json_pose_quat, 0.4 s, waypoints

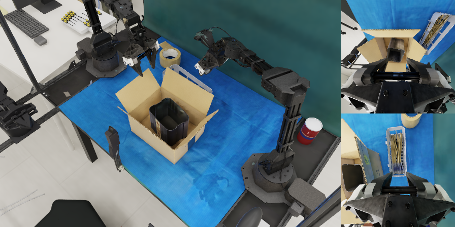R 161 -19 190, -2 40 -92, 99 -14 -8, 41. L -52 113 265, -4 -31 -95, 100 2 -5, 55. Camera -617 -523 1074, 46 41 -79, 67 -74 0
{"right": {"position": [0.161, -0.019, 0.190], "rotation": [0.161, -0.744, -0.637, -0.126], "gripper": 0.041}, "left": {"position": [-0.052, 0.113, 0.265], "rotation": [0.095, 0.690, 0.707, -0.127], "gripper": 0.055}}

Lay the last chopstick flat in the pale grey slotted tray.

{"right": {"position": [0.169, -0.030, 0.217], "rotation": [0.160, -0.746, -0.633, -0.130], "gripper": 0.056}, "left": {"rotation": [0.095, 0.689, 0.707, -0.127], "gripper": 0.056}}
